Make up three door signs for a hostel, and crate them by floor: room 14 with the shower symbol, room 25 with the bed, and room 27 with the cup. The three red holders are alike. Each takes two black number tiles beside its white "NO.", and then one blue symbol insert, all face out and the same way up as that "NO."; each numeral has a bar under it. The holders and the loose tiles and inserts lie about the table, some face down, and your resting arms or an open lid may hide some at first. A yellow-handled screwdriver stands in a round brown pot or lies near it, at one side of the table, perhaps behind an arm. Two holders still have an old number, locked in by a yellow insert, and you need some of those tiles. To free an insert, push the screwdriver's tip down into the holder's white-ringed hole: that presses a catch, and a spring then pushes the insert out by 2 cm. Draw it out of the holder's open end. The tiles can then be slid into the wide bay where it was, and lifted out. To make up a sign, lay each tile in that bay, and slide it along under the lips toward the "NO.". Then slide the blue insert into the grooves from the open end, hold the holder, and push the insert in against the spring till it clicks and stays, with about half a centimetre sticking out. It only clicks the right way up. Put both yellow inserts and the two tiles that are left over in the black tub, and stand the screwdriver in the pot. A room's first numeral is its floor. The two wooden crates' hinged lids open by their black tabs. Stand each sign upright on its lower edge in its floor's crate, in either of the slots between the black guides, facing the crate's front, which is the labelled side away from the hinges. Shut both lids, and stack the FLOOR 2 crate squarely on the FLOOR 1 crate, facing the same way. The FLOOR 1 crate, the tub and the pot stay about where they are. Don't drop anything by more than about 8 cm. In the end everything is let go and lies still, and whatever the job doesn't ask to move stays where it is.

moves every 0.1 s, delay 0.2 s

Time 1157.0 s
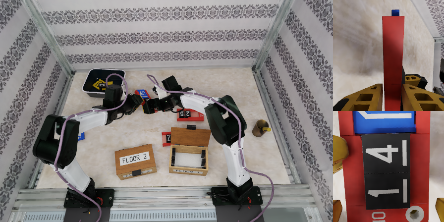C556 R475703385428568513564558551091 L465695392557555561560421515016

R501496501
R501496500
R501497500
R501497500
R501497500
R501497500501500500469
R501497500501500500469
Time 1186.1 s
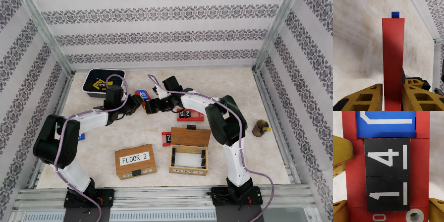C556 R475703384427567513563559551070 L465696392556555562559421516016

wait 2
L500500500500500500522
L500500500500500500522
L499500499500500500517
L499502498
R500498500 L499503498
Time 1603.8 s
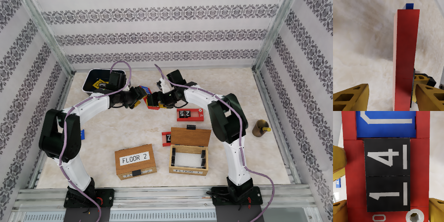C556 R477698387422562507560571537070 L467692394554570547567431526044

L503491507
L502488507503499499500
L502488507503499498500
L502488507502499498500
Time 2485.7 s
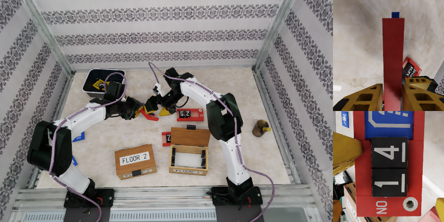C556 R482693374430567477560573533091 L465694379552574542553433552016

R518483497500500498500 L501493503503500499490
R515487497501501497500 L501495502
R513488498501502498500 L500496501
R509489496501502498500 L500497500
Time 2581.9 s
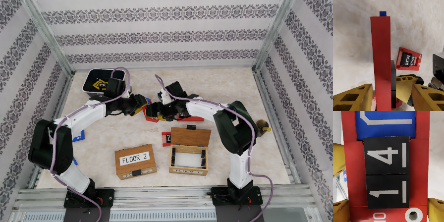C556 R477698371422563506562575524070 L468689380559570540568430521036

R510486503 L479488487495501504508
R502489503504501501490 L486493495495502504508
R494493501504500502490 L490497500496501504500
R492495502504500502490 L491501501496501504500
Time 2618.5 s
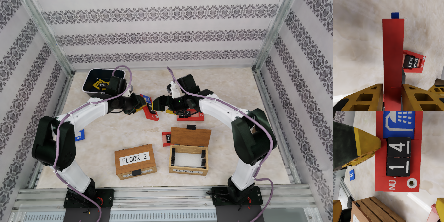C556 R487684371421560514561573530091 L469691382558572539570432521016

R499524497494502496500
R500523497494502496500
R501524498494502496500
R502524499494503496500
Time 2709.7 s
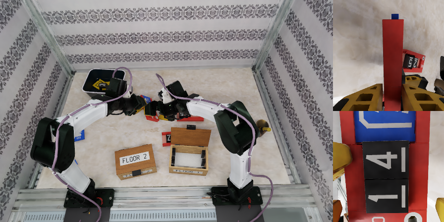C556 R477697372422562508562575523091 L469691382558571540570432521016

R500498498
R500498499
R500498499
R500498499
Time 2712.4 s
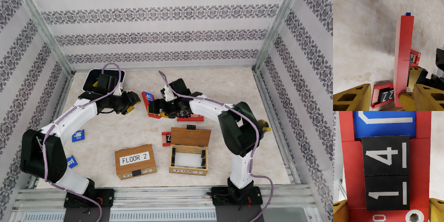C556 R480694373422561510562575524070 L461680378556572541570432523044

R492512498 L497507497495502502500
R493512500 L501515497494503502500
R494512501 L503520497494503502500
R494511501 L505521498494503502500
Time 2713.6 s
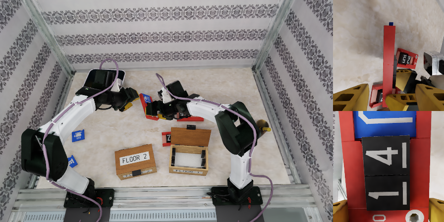C556 R477697372422562509562575524070 L461678380556572541570432523044

L502511497497502501500
L501507497
L500504497
L500504497
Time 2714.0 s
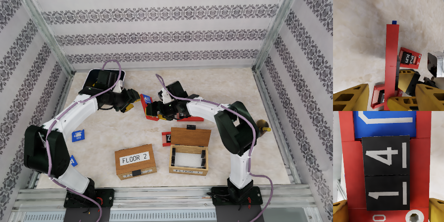C556 R477697372422562509562575524070 L462681380556573539570433524044

L500504497
L499504497
L500502498
hold
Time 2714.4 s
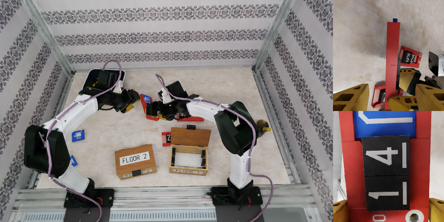C556 R477697372422562509562575524070 L462681379556573538571433524044

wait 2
L506501506503500498500
L513503511507501496500
L516508512507501495500
L515511511505501496500
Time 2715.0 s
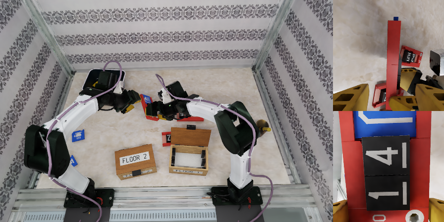C556 R477697372422562509562575524070 L463682379557573538571433522044

L512509510503500496500
L510505509502499497500
L507502507502498497500
L506502506501498498500
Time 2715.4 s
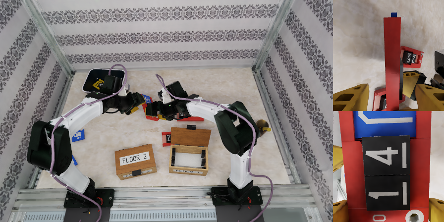C556 R477697372422562509562575524070 L467687381559571539570431517044

L505504505
L505505505499498499500
L504507505498498499500
L503506505498497499500
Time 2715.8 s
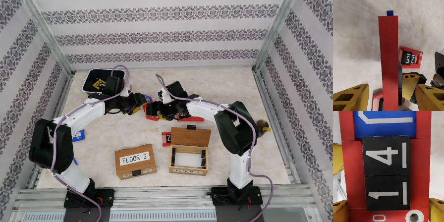C556 R477697372422562509562575524070 L469689381560570538570431516044

L502503505499497499500
L502499505500497499500
L501498505501497499500
L500498505501497499500
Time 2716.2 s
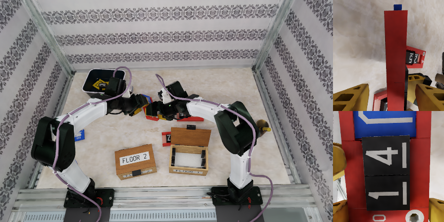C556 R477697372422562509562575524070 L470691381560571537570431517044

L499498505500497499500
L499499505500497499500
L499499504500497499500
L499499504
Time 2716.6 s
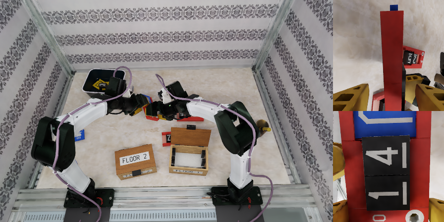C556 R477697372422562509562575524070 L470691381560570537570431517044

L498500503
L498500502
L498501501
L498501501
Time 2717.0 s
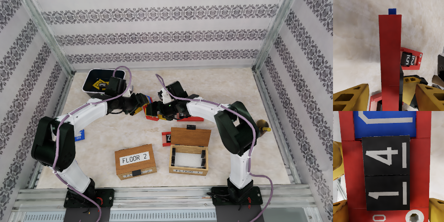C556 R477697372422562509562575524070 L470690382561570538569430518044

L498501501
L498501501
L498501501
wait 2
L500500500500500500464
L500500500500500500464
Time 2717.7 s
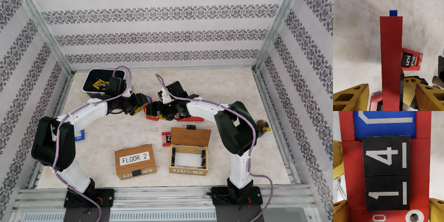C556 R477697372422562509562575524070 L470690382560570539569430519044

L500500500500500500481
L501499500500500500493
L501499500500500500493
L501499500500500500493
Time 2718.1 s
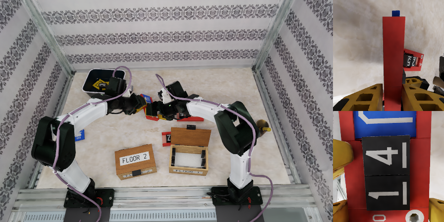C556 R477697372422562509562575524070 L470691382560570539569430519016

hold
hold
R500500500500500500522
R500499500500500500522
R500500500500500500515
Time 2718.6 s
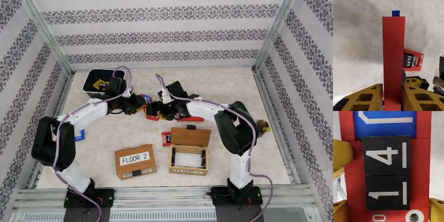C556 R477697372422562509562575524076 L470691382560570539569431519016

L501497499
R501502499 L501496499
R501502499 L501496499
R510499496498499499500 L501496499
R519497493497499498500 L501496499
R529489493497500498500 L501496499
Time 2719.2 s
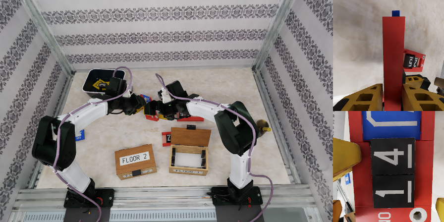C556 R477696372422561509561575525091 L469692382559571539570431520016

R534482492498501498500 L501496500
R536476492 L501496499
R529480489 L501496500
R523486487500501498500 L501496500
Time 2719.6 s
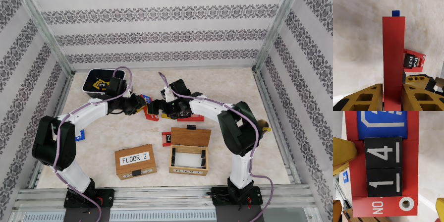C556 R483693373423562511563573526091 L469692382559571539570431520016

R520492487500503497500 L501496500
R519495488500504497500 L501496500
R513498492500503497500 L501496500
R509502494499503497500 L501496500
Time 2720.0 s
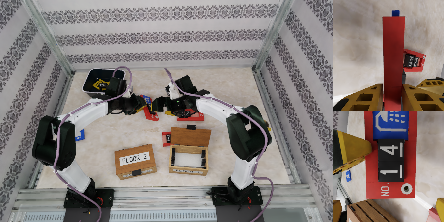C556 R486688372422562513563573528091 L469692382559571538570431520016

R505507494498502497500 L501496500
R504509495498502497500 L501496500
R502510494498502497500 L501496500
R501511494498502497500 L501496500
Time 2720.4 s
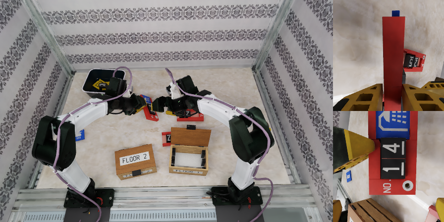C556 R487687372423562514563573528091 L469692382559571538570431520016

R502510495498502498500 L501497500
R504510497497503498500 L501497500
R505510498497503498500
R505510498497503498500
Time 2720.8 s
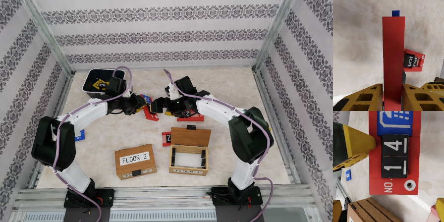C556 R486687371423562513563572529091 L469691382559571539570431520016

R505510498497503498500
R505510498497503498500
R505508498498502498500
R503505499
R502501500
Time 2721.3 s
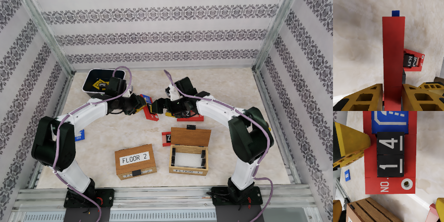C556 R486689370424563513564572527091 L470691382559571539570431519016

hold
hold
hold
R494501503499500502500
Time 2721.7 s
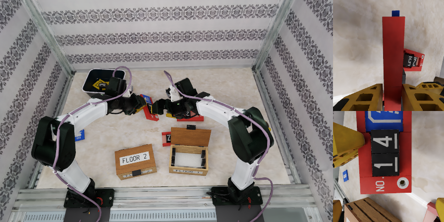C556 R487690370424564513565571526091 L470691382559571539570431519016

R486503505498499504500
R482507506497498504500
R479510505497497503500
R479508504497497503500
R479500505499497504500
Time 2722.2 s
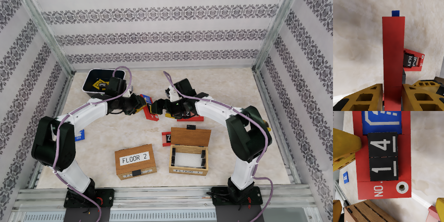C556 R485692371424564513565572524091 L470691382559571539570431519016

R482494506501497505500
R484494506501497505500
R485497504501497504500
R484499503500497503500
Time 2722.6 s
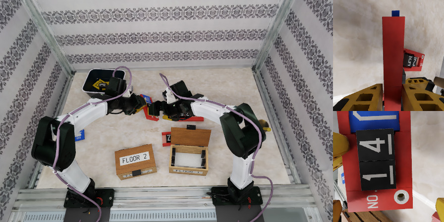C556 R482696371424564511565573523091 L470691382559571539570431519016

R483500502500497503500
R485499503500497503500
R488497504501498503500
R490495505501498503500
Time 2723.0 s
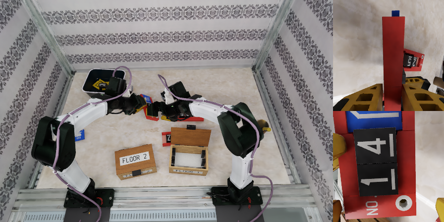C556 R480697371424564510564573523091 L470691382559570539569431519016

R490494504501498503500
R490495504501498502500
R491495504501498502500
R492496503500498502500
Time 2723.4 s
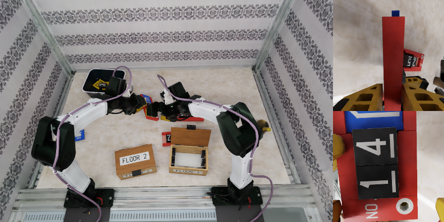C556 R479697371423563510564573523091 L470691382559570539569431519016

R496498500
R498499499
R499499498
hold
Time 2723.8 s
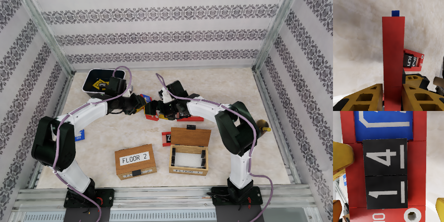C556 R478696372423562510563574524091 L470691382559570539569431519016

hold
hold
hold
hold
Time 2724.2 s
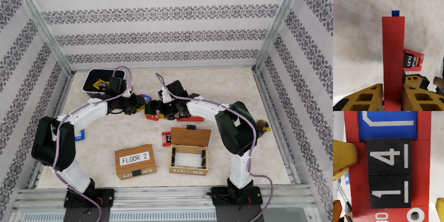C556 R477696372422562509562575524091 L470691382559570539569431519016

R500501499500500500469
R500501499500500500469
R501501500500500500483
R500500499500499500490
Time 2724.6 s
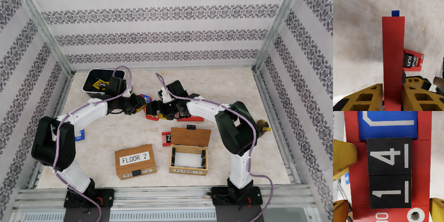C556 R478696372422562509562574524070 L470691382559570539569431519016

R500500499500499500490
R500500499500499500490
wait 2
L500501500500500500522
L500501500500500500522
L500501501500500500515
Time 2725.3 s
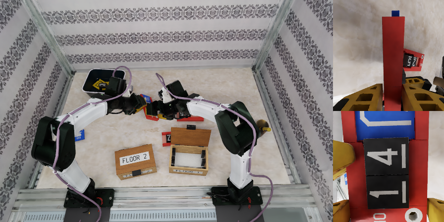C556 R478696372422562509562574524070 L470690382560570539569431519022

R499496501 L499504500
R499494502 L498505500
R499494502 L498505500
R499494502 L491503493497500502500
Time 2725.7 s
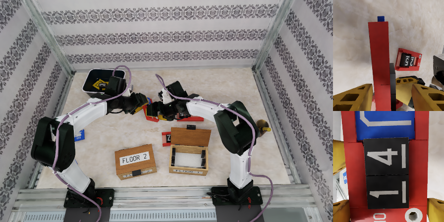C556 R478698371423563508563574523070 L470689382560570539569430518036

R499494502 L484500486495501502500
R499495502 L475491480494500503500
R499495501 L471486476493500504500
R500497501 L470486477493499504500
R500497501 L478494482494500504500
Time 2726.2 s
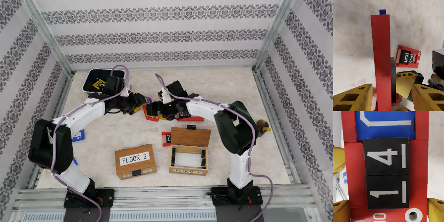C556 R477697372422563508562574524070 L467685379560570538569430520036

R500497501 L482497489494499504508
R500497501 L485499495495499504508
R500497501 L485496500496498503500
R500497501 L486498501497498503500
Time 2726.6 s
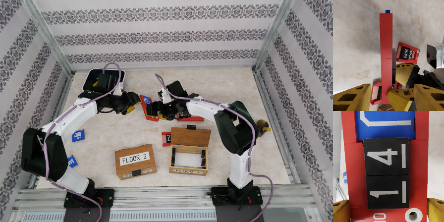C556 R477697372422563508562574524070 L463681377559571538569431522042

R500497501 L491505499497499503500
R500497501 L495511498496500503500
R500497501 L498514498496500503500
R500497501 L500516499496500503500
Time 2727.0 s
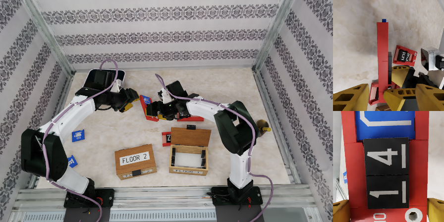C556 R477697372422563508562574524070 L461678378558571540569431522044

R500498500 L501517501497500503500
R500498500 L501518501497500503500
R500498500 L500518501497500503500
R500498500 L498518501496499503500
R500498500 L497519501496499503500
L497519501495499503500
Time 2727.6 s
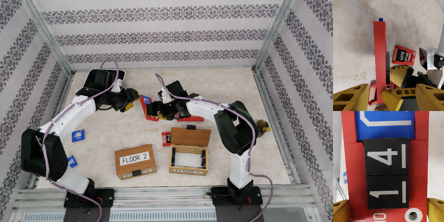C556 R477697372422563508562574524070 L462677379559570540569430521044

R500498500 L497519501495499503500
R500498500 L497517500496499503500
L497512499497499503500
L497507498
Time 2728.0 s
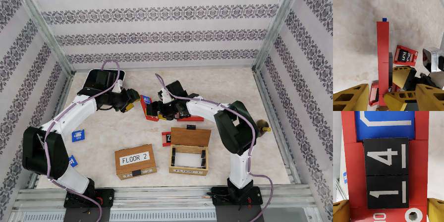C556 R477697372422563508562574524070 L462680379558572538569432523044

L497506498
L498506498
L498505497
L499505497
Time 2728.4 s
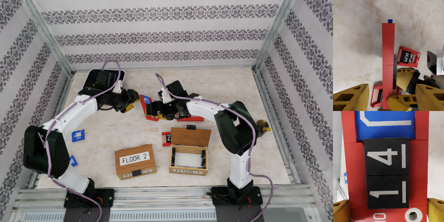C556 R477696372422562508562574524070 L462681379557572539570432523044

L499504497
L500503497
L500502498
L500502498
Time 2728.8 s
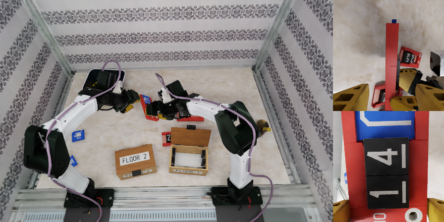C556 R477696372422562508562574524070 L461682379556573538570433524044

hold
hold
hold
hold
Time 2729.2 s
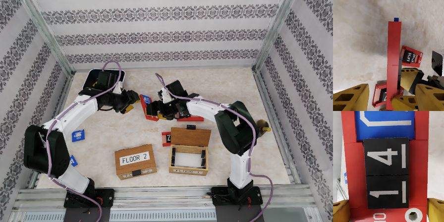C556 R477696372422562508562574524070 L461682379556574538570433525044

L506501506504500498500
L513503511507500496500
L516507513507500496500
L516506514507500496500
L513503514506499496500
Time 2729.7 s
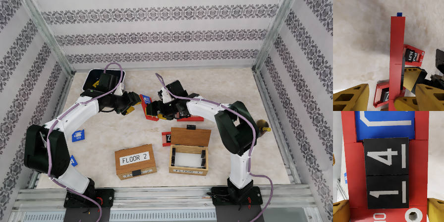C556 R477696372422562508562575524070 L464686378557573537571433523044

L510501513506498496500
L508498512505498496500
L507498511504498497500
L506498511503498498500
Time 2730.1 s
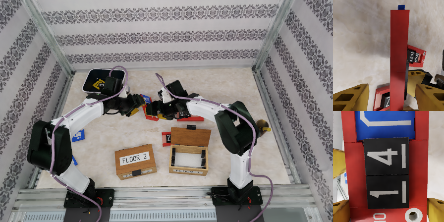C556 R477696372422562509562575524070 L466689379558572537570432521044

L506499509503498498500
L506500509502498498500
L506499509503498498500
L505498509503498498500
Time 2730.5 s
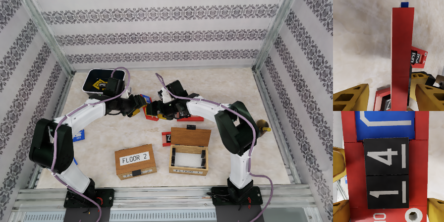C556 R477696372422562509562575524070 L468691380558572537571432521044

L504496509503498498500
L503494508503498497500
L502494508503498497500
L502493508503498497500
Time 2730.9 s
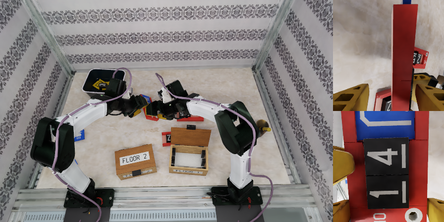C556 R477696372422562509562575524070 L469692380558573536571433521044

L502494508503498497500
L501495506502498498500
L501496505
L500498503
